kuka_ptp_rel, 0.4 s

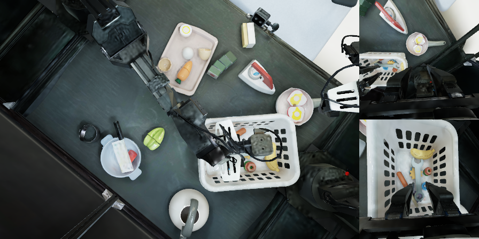R joints -15 56 -57 24 65 -64, 85 201 84, -25 50 -83, 73 66 18, 29. L joints -37 -22 29 -1 84 6, -135 289 190, 1 1 -100, -72 69 0, 41. Camera 159 42 757, -7 -5 -100, -62 78 0

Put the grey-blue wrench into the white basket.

R: PTP_REL {A1 -0.17, A2 -8.94, A3 7.27, A4 -0.10, A5 0.49, A6 0.49}
L: GRIP(41.0)
